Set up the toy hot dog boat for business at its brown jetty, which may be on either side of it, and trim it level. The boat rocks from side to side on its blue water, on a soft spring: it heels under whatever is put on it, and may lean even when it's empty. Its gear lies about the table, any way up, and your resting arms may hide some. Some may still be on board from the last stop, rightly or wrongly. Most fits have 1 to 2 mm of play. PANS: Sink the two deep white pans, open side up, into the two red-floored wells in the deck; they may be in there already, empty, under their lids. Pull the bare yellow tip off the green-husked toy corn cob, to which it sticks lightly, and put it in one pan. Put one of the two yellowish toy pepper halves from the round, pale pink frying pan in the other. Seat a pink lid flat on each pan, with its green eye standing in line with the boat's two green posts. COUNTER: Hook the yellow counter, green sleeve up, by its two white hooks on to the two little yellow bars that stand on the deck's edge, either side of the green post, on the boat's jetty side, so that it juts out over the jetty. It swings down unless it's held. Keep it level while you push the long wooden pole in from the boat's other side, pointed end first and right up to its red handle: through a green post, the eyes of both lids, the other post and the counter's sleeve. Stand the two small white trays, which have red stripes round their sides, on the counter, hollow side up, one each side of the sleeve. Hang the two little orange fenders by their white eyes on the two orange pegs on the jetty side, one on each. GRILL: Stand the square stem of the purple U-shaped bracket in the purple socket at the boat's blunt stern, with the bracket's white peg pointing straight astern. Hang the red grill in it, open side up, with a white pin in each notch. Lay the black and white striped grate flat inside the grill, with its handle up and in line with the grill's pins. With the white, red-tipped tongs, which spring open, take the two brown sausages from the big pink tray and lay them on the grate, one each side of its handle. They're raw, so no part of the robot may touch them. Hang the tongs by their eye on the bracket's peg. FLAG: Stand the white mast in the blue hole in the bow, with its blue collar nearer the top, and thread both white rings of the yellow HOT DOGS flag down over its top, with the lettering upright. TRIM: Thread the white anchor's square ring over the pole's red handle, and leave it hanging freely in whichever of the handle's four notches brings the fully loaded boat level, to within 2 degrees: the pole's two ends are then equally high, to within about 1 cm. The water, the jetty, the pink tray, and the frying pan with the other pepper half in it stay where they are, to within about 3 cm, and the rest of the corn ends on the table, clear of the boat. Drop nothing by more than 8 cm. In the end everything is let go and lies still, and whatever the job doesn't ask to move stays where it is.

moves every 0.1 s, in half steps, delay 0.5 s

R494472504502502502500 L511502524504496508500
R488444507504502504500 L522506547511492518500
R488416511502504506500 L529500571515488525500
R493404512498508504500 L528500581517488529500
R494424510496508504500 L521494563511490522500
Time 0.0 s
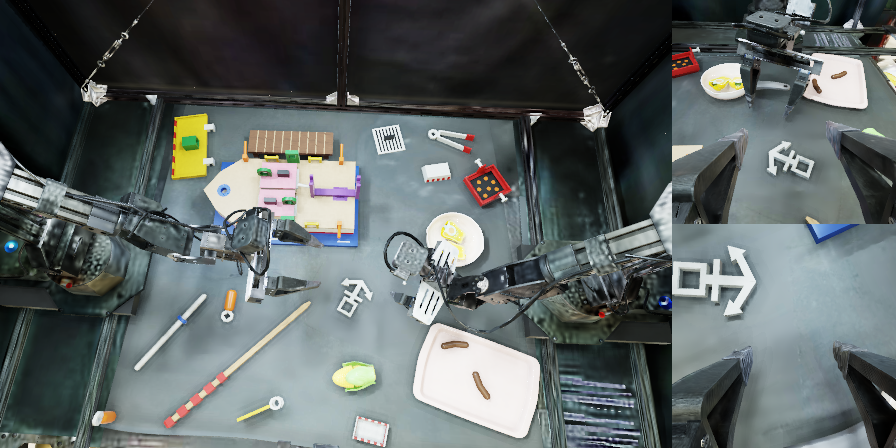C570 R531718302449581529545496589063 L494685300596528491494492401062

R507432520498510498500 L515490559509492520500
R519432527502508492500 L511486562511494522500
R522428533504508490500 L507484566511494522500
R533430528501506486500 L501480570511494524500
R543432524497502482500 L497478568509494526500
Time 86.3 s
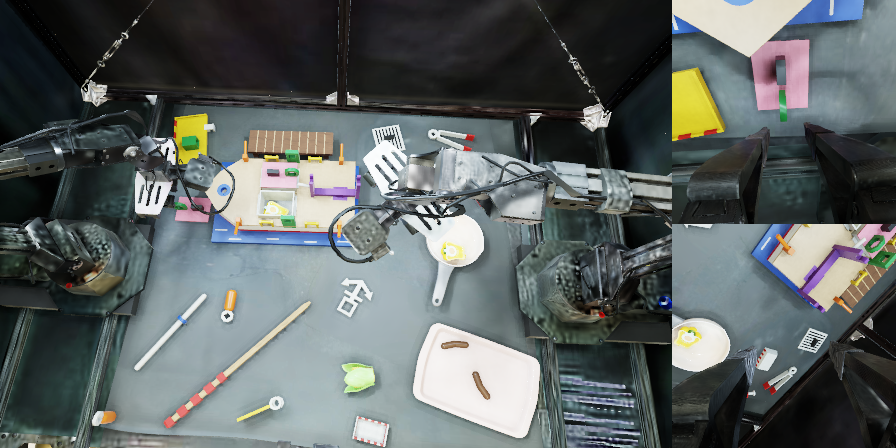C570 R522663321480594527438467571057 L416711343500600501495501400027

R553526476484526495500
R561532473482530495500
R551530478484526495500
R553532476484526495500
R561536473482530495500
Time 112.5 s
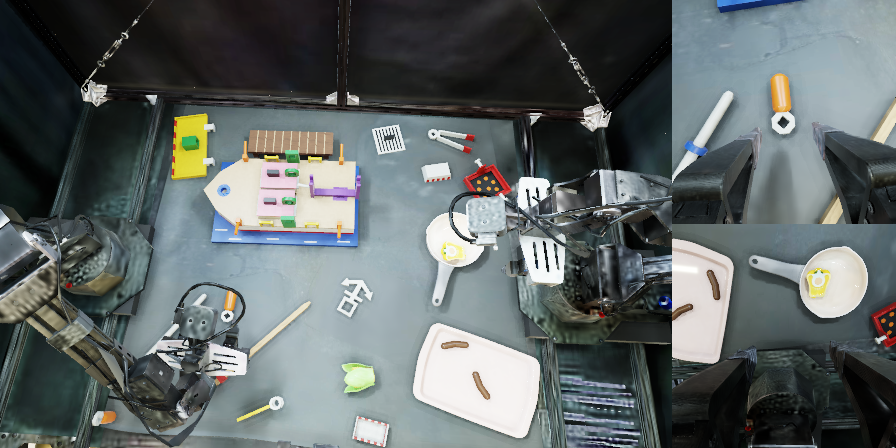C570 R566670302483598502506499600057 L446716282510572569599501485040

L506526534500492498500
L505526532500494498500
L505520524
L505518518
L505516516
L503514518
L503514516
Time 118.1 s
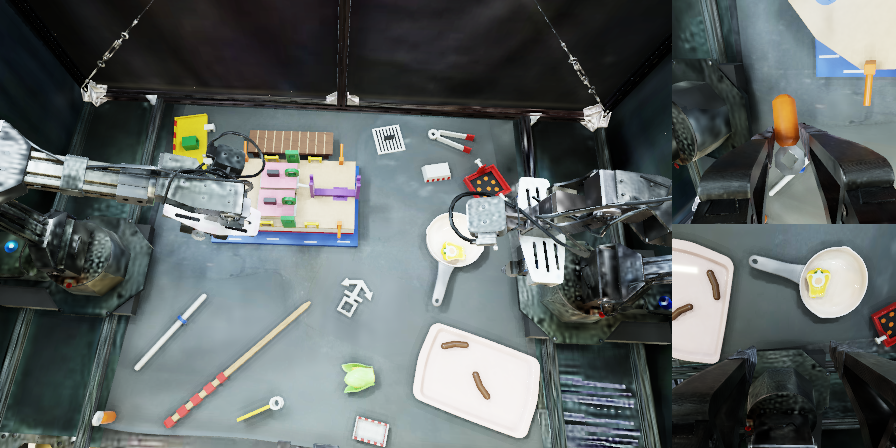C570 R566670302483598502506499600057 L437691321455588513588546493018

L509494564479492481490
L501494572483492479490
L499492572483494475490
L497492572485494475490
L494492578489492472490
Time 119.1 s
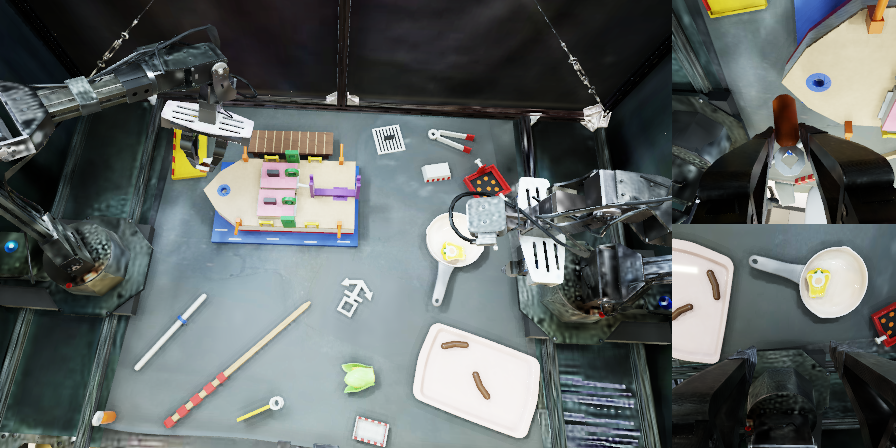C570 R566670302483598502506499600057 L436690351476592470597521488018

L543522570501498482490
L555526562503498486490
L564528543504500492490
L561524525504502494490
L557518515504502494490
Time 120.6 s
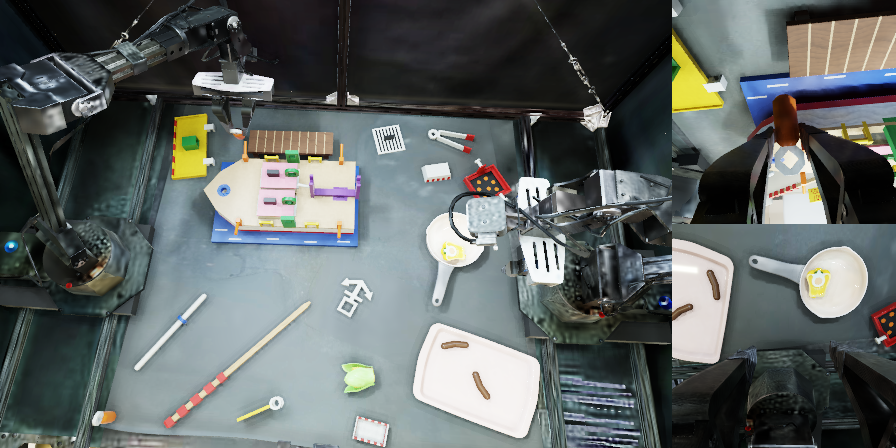C570 R566670302483598502506499600057 L449703376496592462600500492018

L520494505506500496490
L518490503506502496490
L518490503506502496490
L516490503504502496490
L516490503504502496490
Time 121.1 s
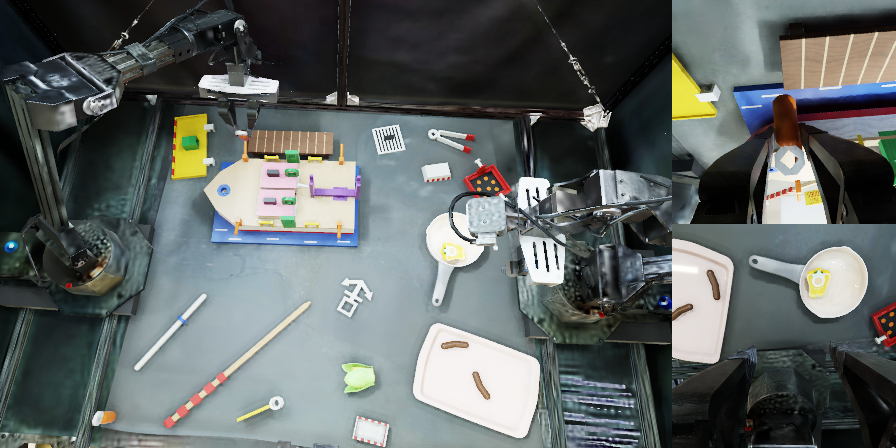C570 R566670302483598502506499600057 L451706377497592461600501493018

L512492501
L508494500
L504496502
L502496502
L500496502
hold
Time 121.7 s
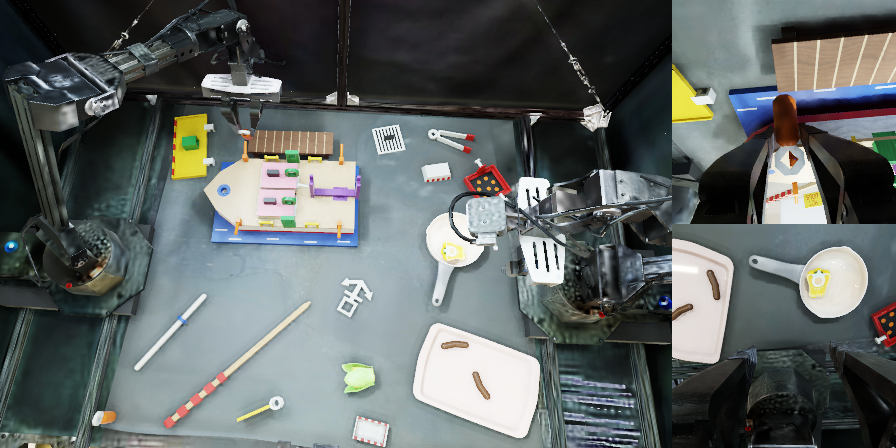C570 R566670302483598502506499600057 L452706377497593462600500492018

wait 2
L498498494
L498498490502498500490
L495500484
L495500482
L499502484502500500490
L501506488
L500504490
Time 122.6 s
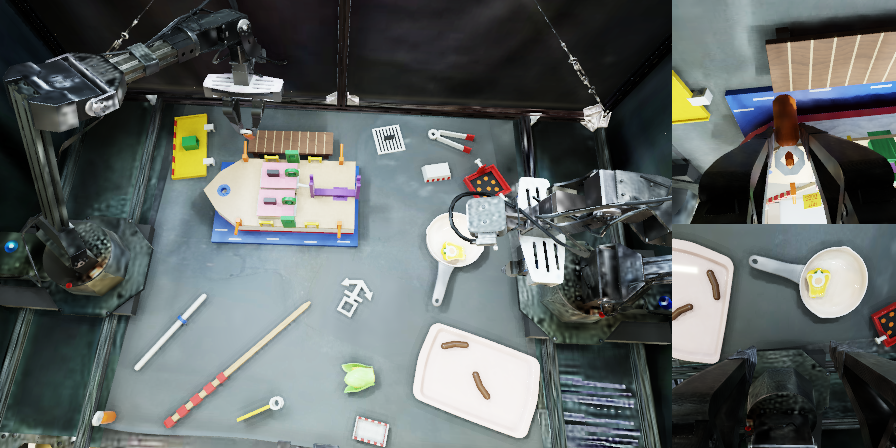C570 R566670302483598502506499600057 L453706377498593463600499492018

L498500492
L496498492
L496500492
L496500492
L498500496
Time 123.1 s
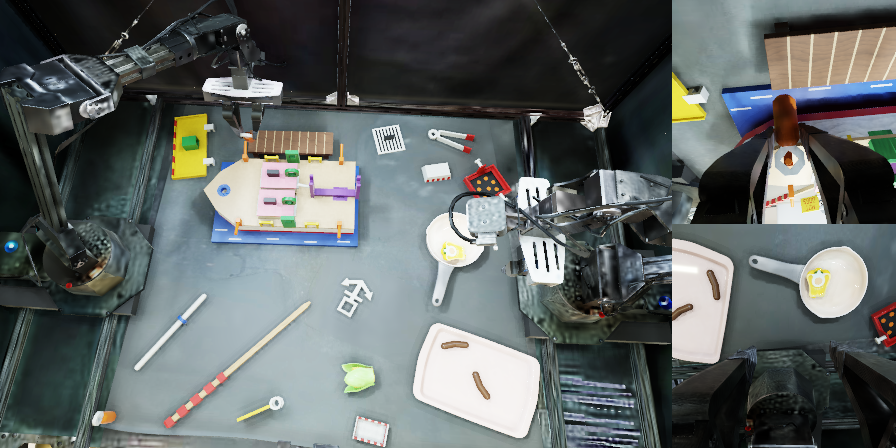C570 R566670302483598502506499600057 L453706376499593464600499494018

hold
hold
hold
L500500496
L500500496
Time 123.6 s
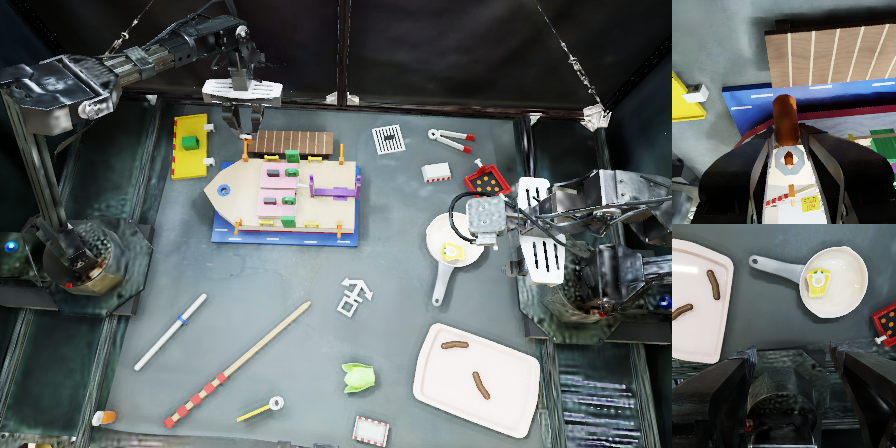C570 R566670302483598502506499600057 L453706375499593464600499493018

L500502494
L500504494
L500504494
L500504494
L502504494
L500506490
L501506488
L501506486
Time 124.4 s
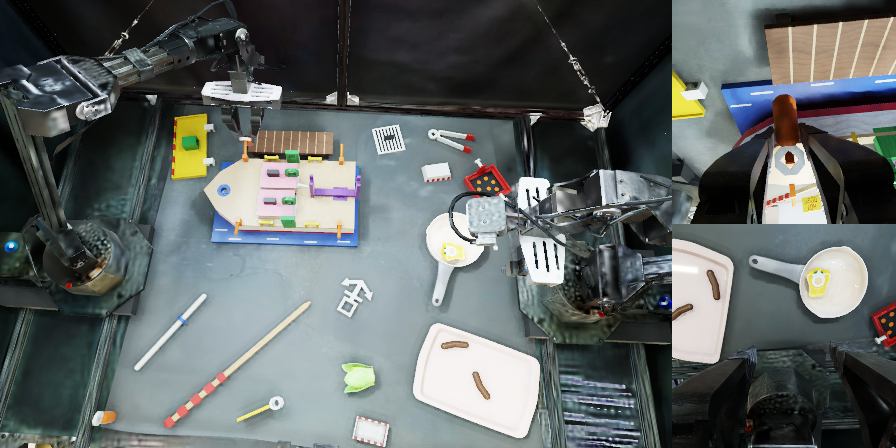C570 R566670302483598502506499600057 L453707374498593464600499493018

L502504490
L502504490
L499506488
L500506490
L502504496
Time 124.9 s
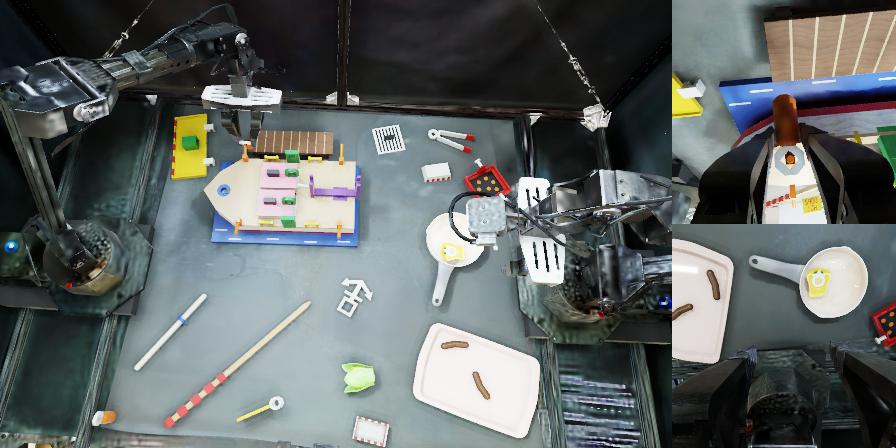C570 R566670302483598502506499600057 L453707372498593464600499493018

hold
hold
hold
hold
L500502500500498500515
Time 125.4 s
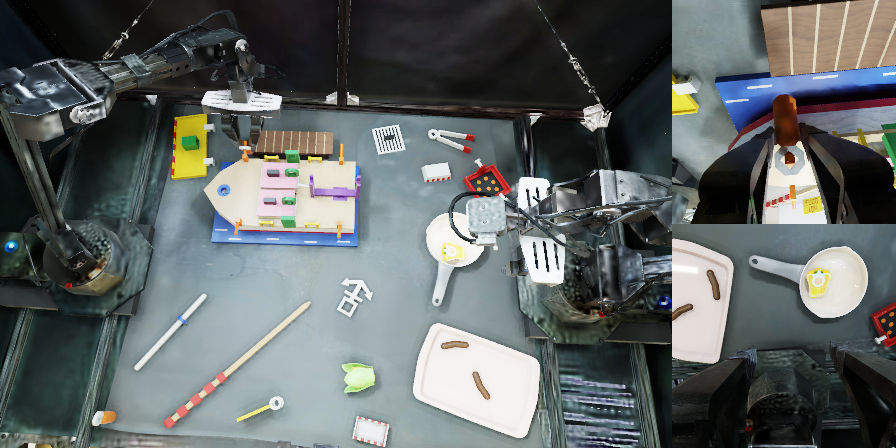C570 R566670302483598502506499600057 L453708370498593464600499493018

L500500500500500500515
L500500498500500500511
L500500500
hold
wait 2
L500482506
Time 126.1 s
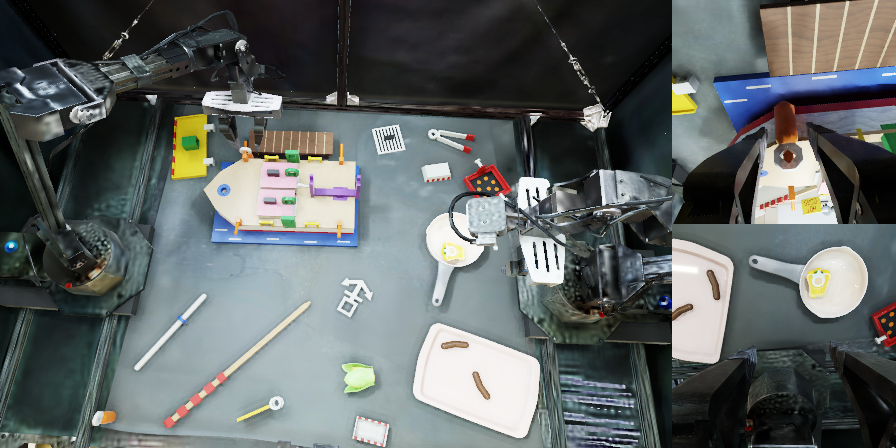C570 R566670302483598502506499600057 L453708369499593464600499493031

L501464512
L501438524
L502422534
L499442528
L497472520
L497490514
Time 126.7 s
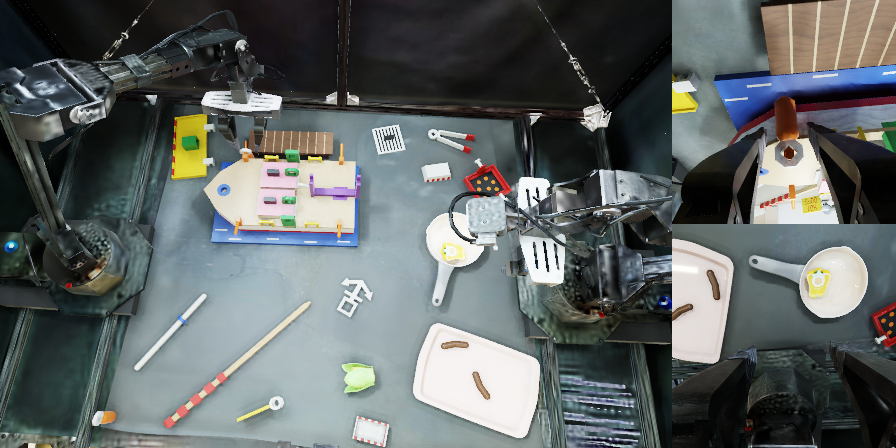C570 R566670302483598502506499600057 L453707369498593464600499493032

L497494512
L499494512
L499494512
L498496510
L498500504
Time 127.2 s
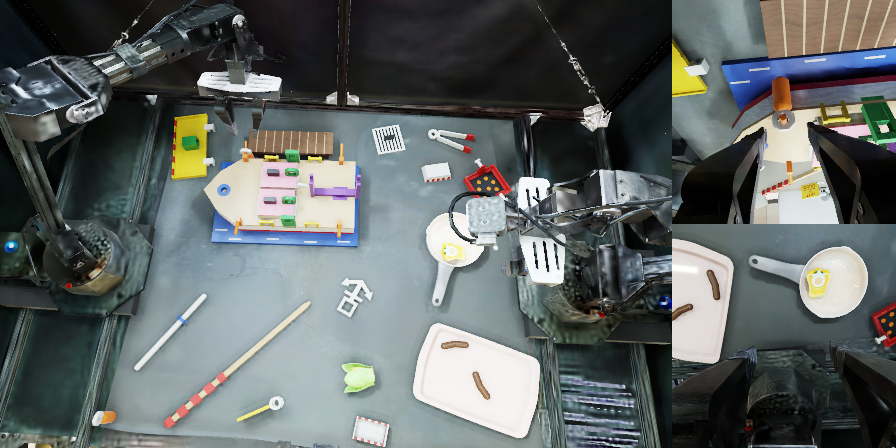C570 R566670302483598502506499600057 L454698372498593464600499492032

hold
hold
hold
hold
L511498471500508502500
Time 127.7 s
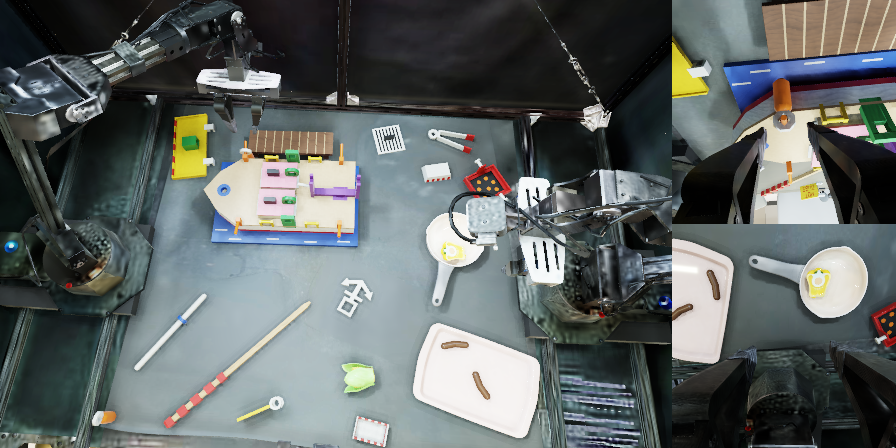C570 R566670302483598502506499600057 L453697373498593464600499493032

L519496443500514504500
L519494443500514502500
L521492431500518502500
L519490425502518502500
L518486421504518502500
L518486413504522502500
L514488409502522502500
L510490409502522504500
L503496438502516504500
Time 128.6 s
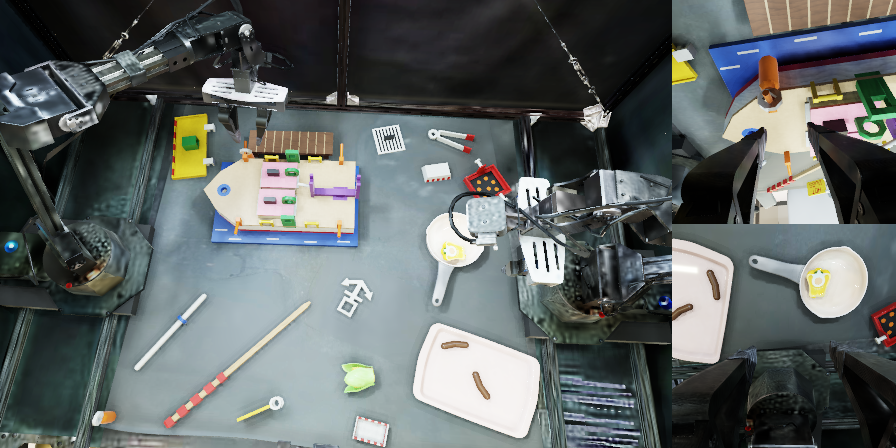C570 R566670302483598502506499600057 L456695365495594466599500486032

L499496438502516502500
L495494430502518502500
L494492414504520502500
L497498434502516502500
L491500436502518502500
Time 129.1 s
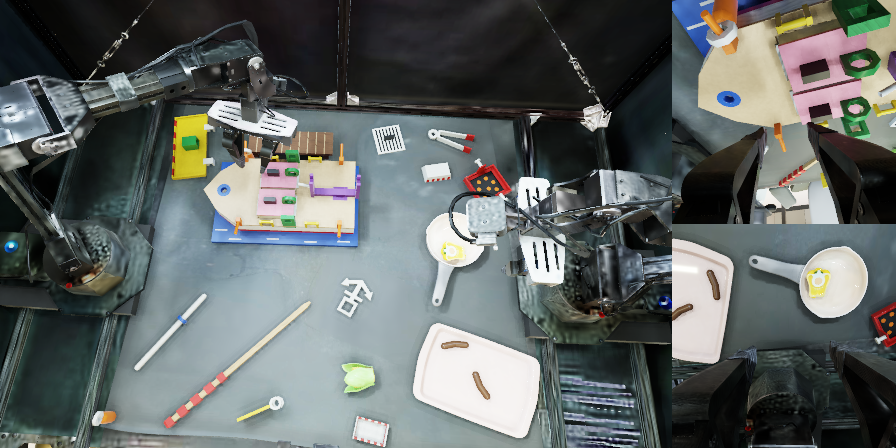C570 R566670302483598502506499600057 L460691348490595470596501471032

L485498431502518502500
L482496417504522504500
L489498436502518502500
L481502439502518502500
L473502433504518504500
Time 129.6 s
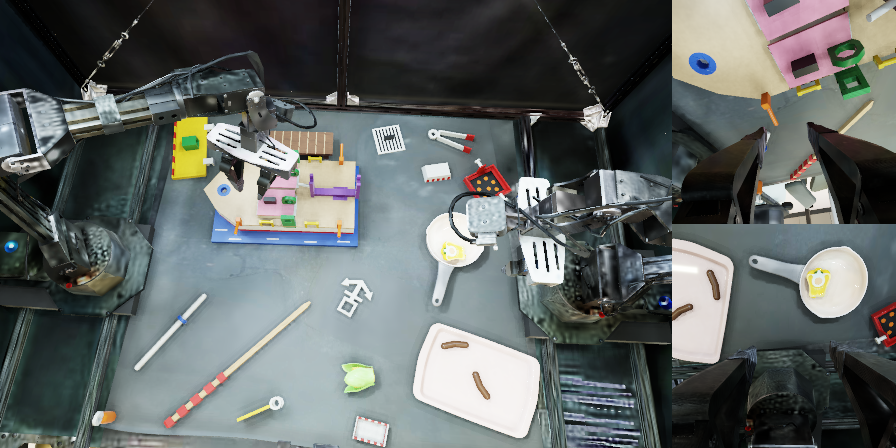C570 R566670302483598502506499600057 L460688334487596474592502460032

L468498419506524502500
L477502439502518502500
L471504443502518502500
L463506442504520502500
L459504426504526502500
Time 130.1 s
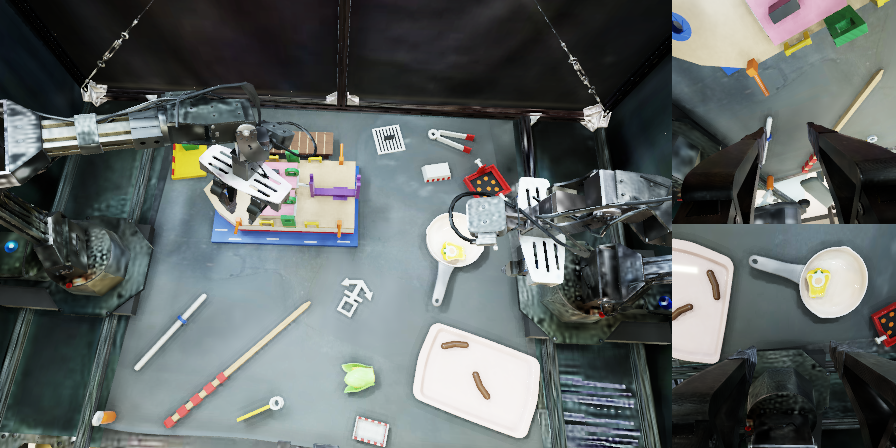C570 R566670302483598502506499600057 L457686322485596478586502450032

L469506443504518504500
L466510450504518502500
L455510446504522502500
L447510432504528502500
L462512450504520502500
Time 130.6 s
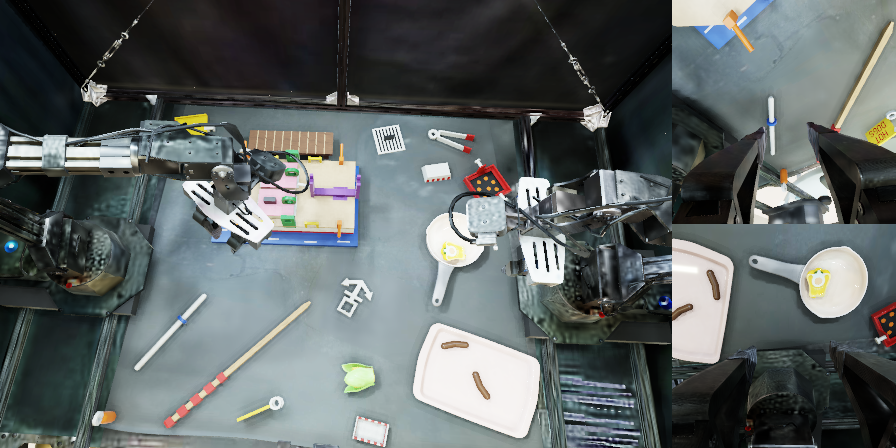C570 R566670302483598502506499600057 L451684308484597483578502438032

L464516452504520502500
L461522444506524502500
L457524432506530500500
L459530428506532500500
L463536428506532500500
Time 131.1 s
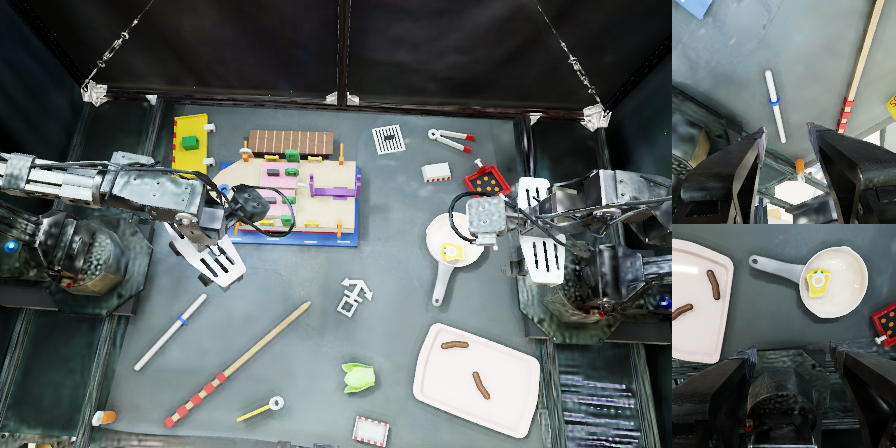C570 R566670302483598502506499600057 L444683295484598489568503427032

L467538429506532502500
L463540430506532502500
L459542430506530500500
L457542432506530500500
L451544434506532500506
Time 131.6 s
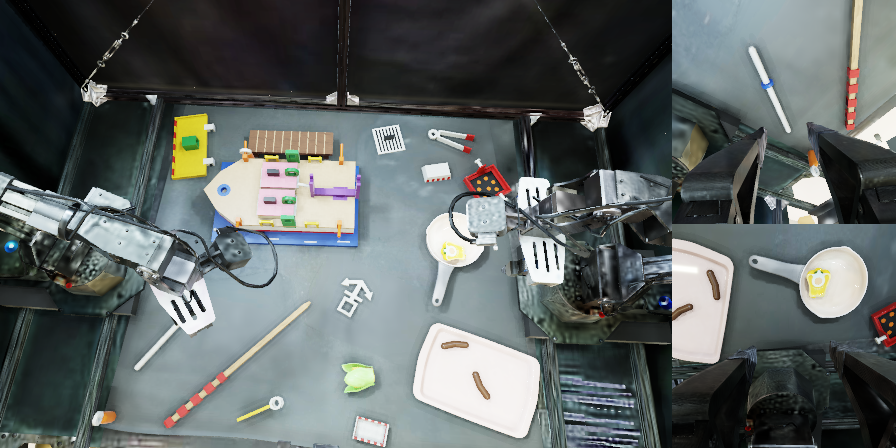C570 R566670302483598502506499600057 L436685282486599494554503416032

L447544438508532500506
L445542438508532500500
L460534462506520502500
L456534466506520500500
L450538464506522500500
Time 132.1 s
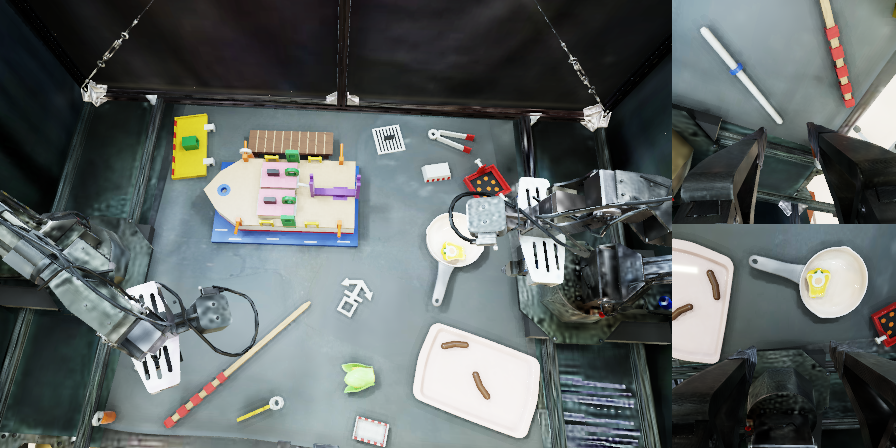C570 R566670302483598502506499600057 L429690266489599498534502406033

L436540451506530498500
L450534468506522500500
L451530470504522498505
L448530468502522496505
L438530461502526496500
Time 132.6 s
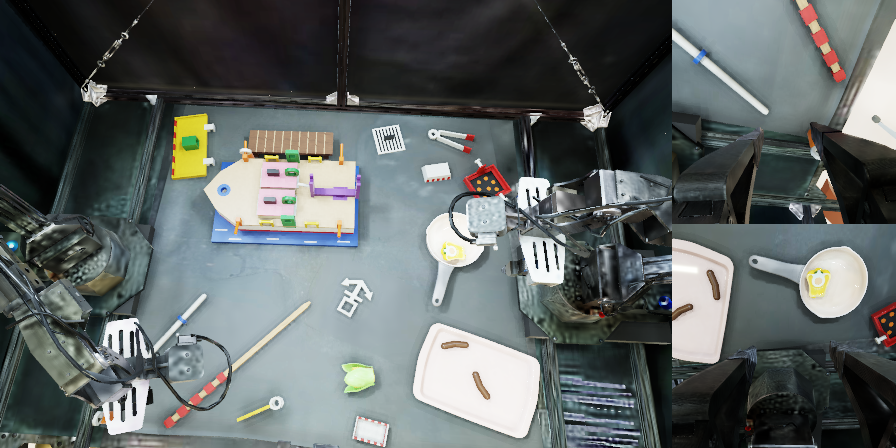C570 R566670302483598502506499600057 L420694255493600500517501401037

L455526476504520498500
L461528486506516500500
L464530492506514500500
L460530492506514500500
L462528494506514500500
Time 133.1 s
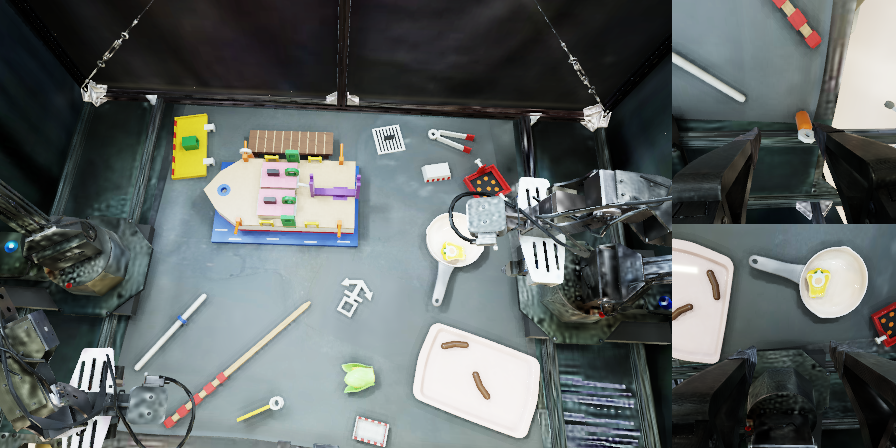C570 R566670302483598502506499600057 L410697245497600499500499400041

L470526497508512500500
L476526499508510500500
L478526501508508500500
L478524499506508500500
L478526501506508502500
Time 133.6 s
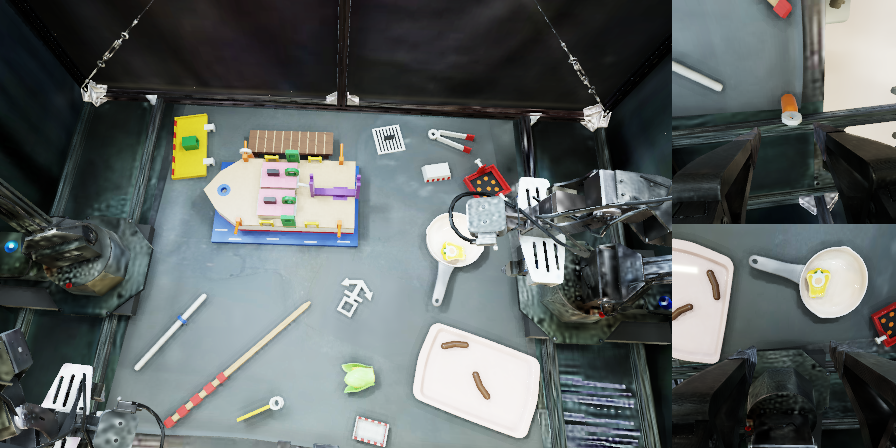C570 R566670302483598502506499600057 L402699240499600497489497401042

L478526501506508502500
L484524505506506500500
L488522507508506502500
L492520508508504502500
L494520508508504500500
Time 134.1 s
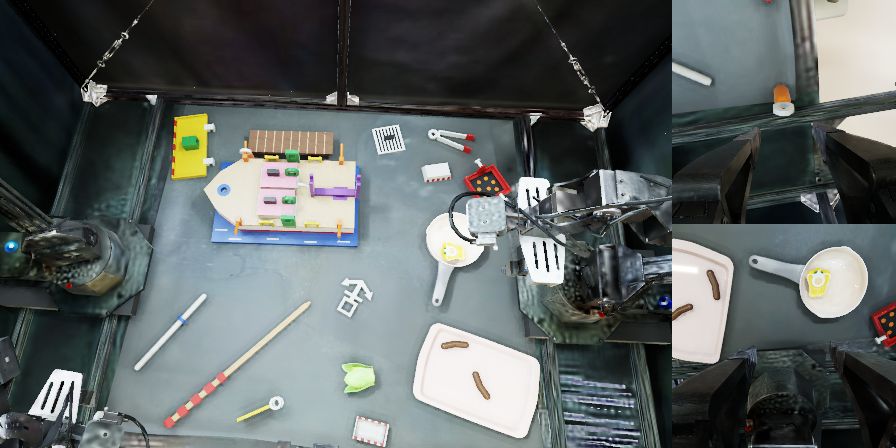C570 R566670302483598502506499600057 L398700238500600497484497401042

L492518508506504500500
L494518508506504502500
L494514506506502502500
L496510504
L498506502
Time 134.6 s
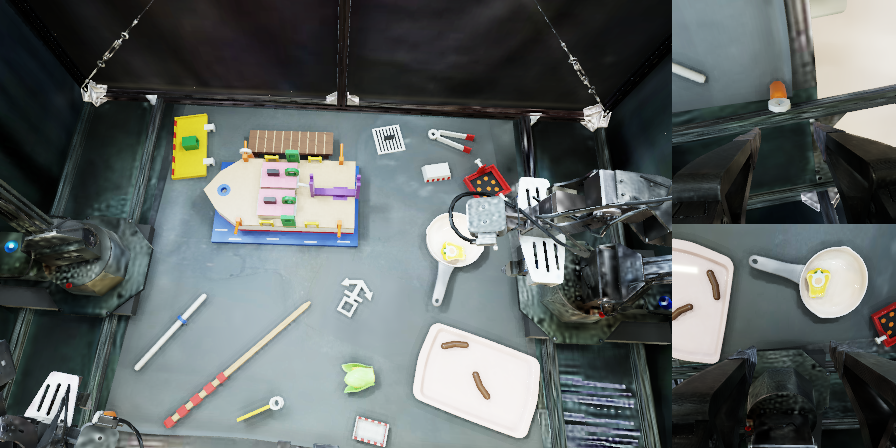C570 R566670302483598502506499600057 L396701238500600497482497402042

hold
hold
hold
L500512500500502500505
L500526500500504500505
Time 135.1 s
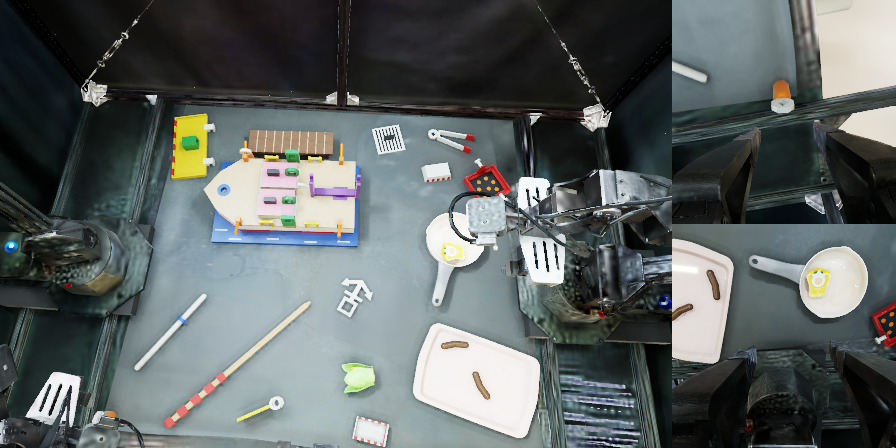C570 R566670302483598502506499600057 L395703239499600500481500402042

L502536500
L502536500
L502528500
L502522500
L504520498
L502518500
L502518500
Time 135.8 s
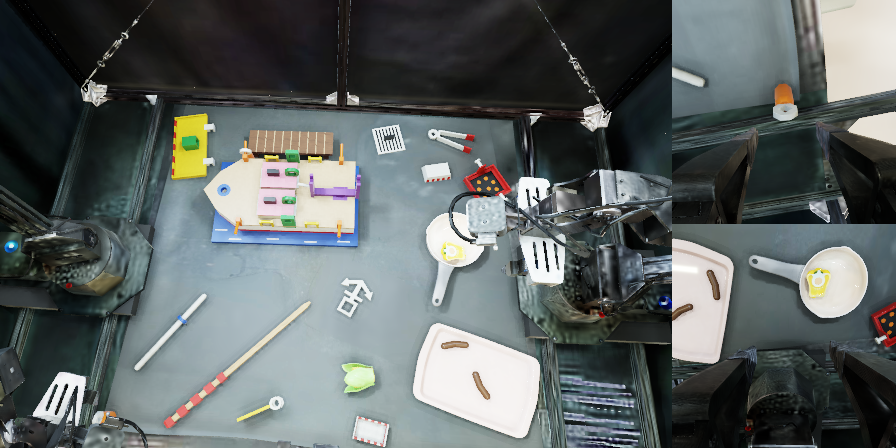C570 R566670302483598502506499600057 L395707239499600500480500402046

L502514500
L502514500
L502516500
L502512500
L502504500
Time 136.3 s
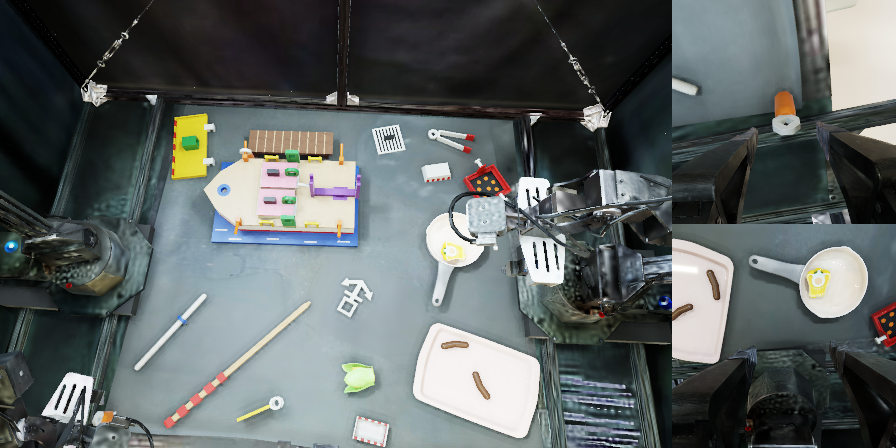C570 R566670302483598502506499600057 L395713239499600500480500402046

hold
hold
hold
L502500500500498500464
L502500500500498500464
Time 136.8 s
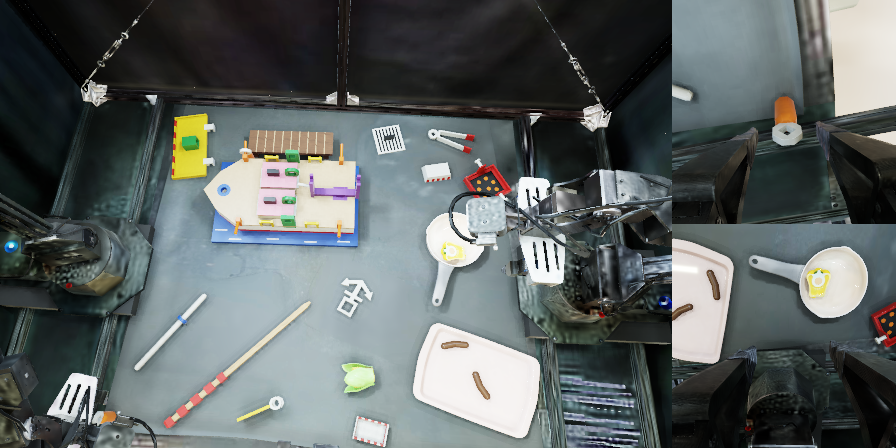C570 R566670302483598502506499600057 L395715239499600500480500402046

L500500500500498500477
L500500500500498500489
L500500500500500500489
L500500498500500498489
hold
hold
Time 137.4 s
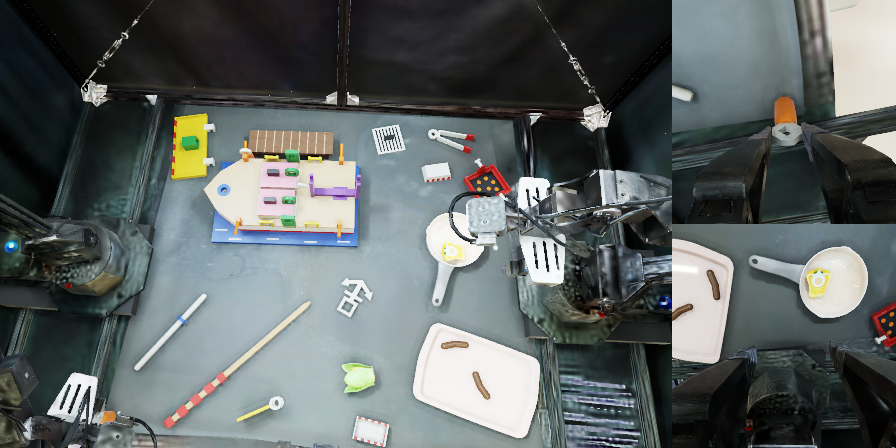C570 R566670302483598502506499600057 L395715239499600500479500402022

hold
hold
L502472496498500500490
L502442492496500500490
L502424498
L500424508
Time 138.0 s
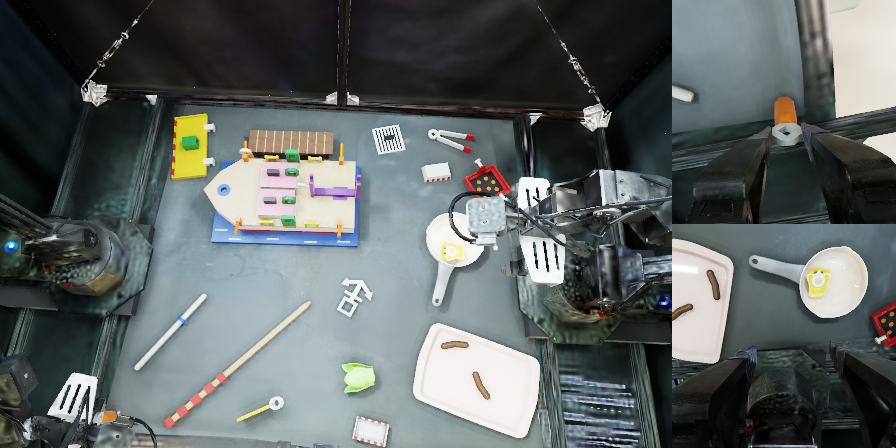C570 R566670302483598502506499600057 L396715239500600501480500402022

L490426545498500498490
L485424575
L512418580498490498490
L539414572498478496490
L568438541498470494490
L581458512498470494490
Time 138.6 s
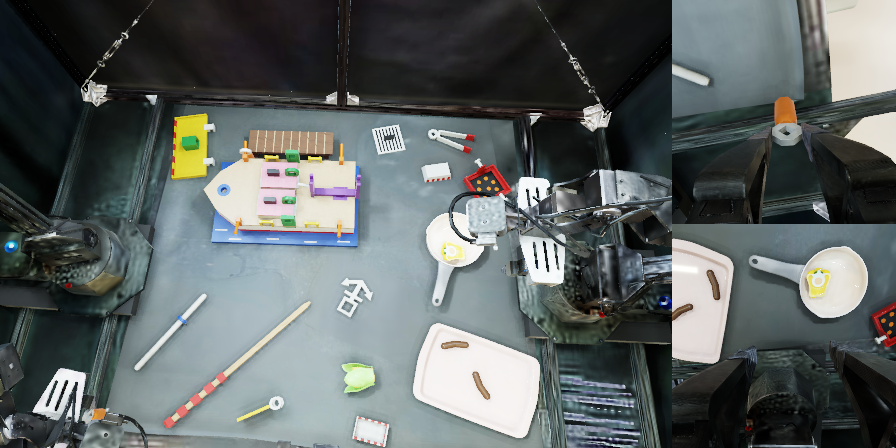C570 R566670302483598502506499600057 L395705241500600500480500402022

L586470492500470494490
L562482491500480496490
L564484493500480494490
L574482495500478494490
L588480498500472494490
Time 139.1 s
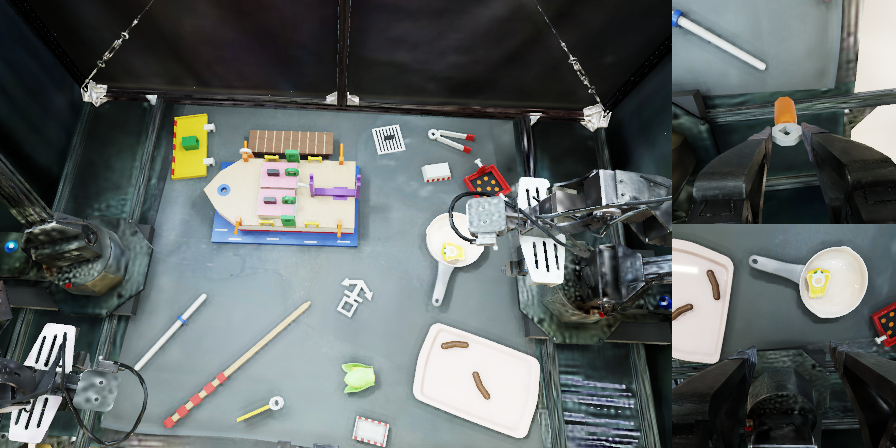C570 R566670302483598502506499600057 L401690255502600500491500400022

L566484499498478494490
L566484505500480494490
L574482507500480494490
L589482512500474494490
L567486511500480494490
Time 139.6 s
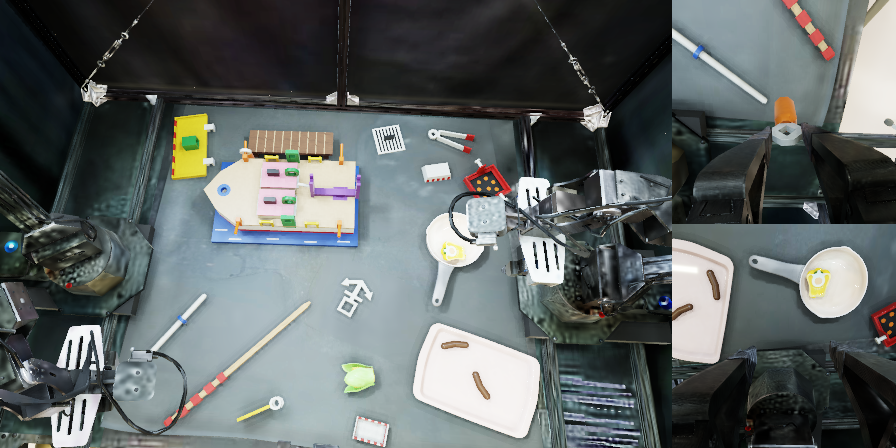C570 R566670302483598502506499600057 L416686253506600501508501400022

L565486515500482494490
L571484521500480494490
L585484528500474494490
L565486523500480494490
L563486525500482494490
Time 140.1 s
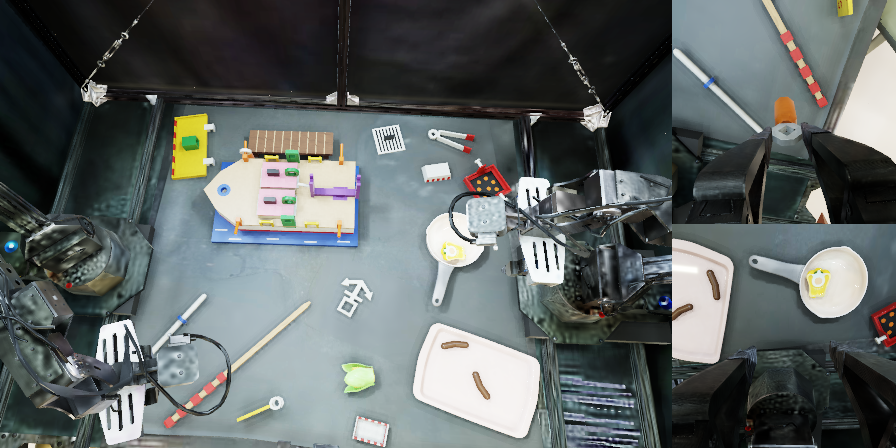C570 R566670302483598502506499600057 L431684255509600503525501403022

L569484531500480494490
L582484540502476494490
L564486533502482494490
L558488535502482494490
L562484539500480494490
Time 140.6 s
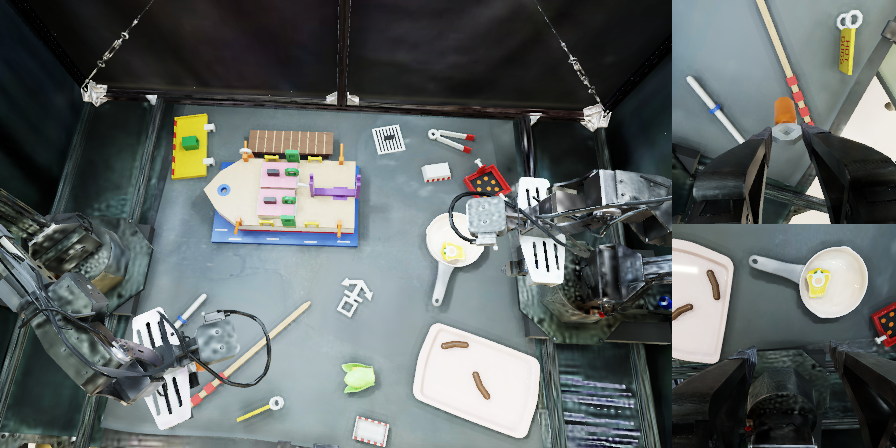C570 R566670302483598502506499600057 L444683260512599505538501408022

L572484551502476494490
L558486541502482494490
L554486544500482494490
L558484549500482492490
L565486561502478492490
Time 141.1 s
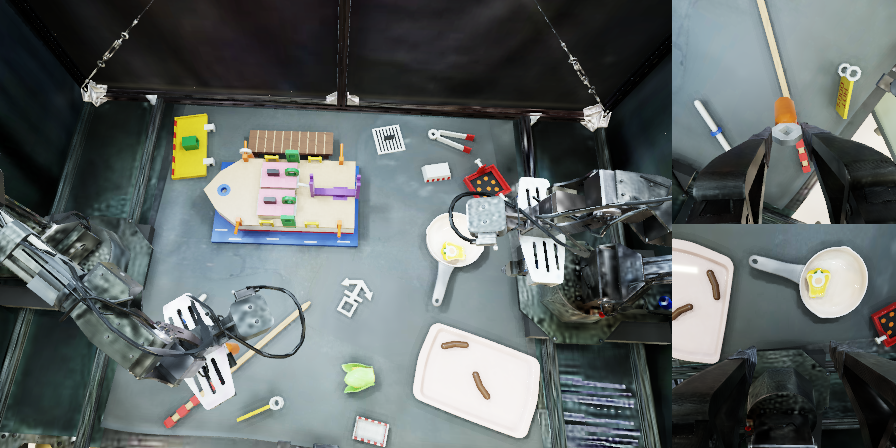C570 R566670302483598502506499600057 L457682266513599509550501413022

L550486548502482494490
L548486550502482494490
L551486556502482494490
L557484569504478494490
L545486556502482494490
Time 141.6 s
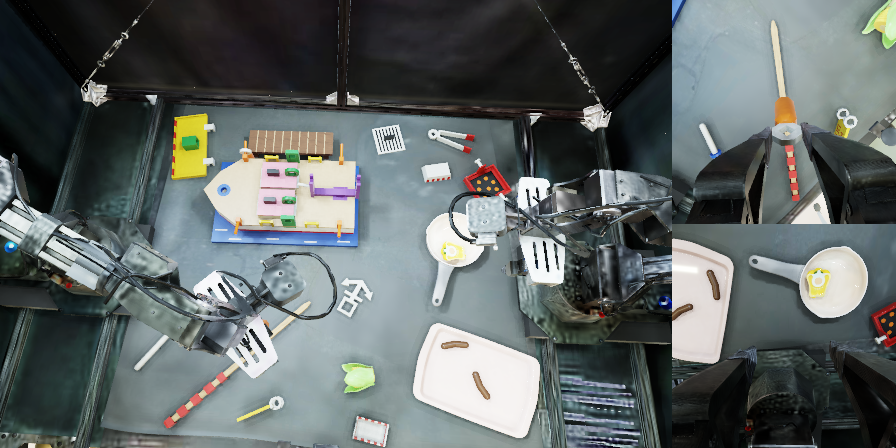C570 R566670302483598502506499600057 L469682276514598512562501422022

L541486556502484494490
L541486562502482494490
L548484576504478494490
L537486562504482494490
L533486563504484494490
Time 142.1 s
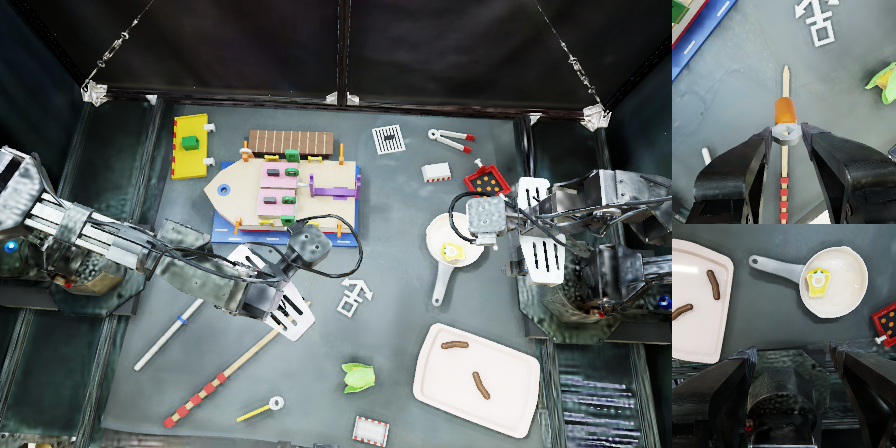C570 R566670302483598502506499600057 L479681288514598517572501431022

L535486566504484494490
L540486582504480494490
L529484567502484494490
L525484567504484494490
L525484571504482494490
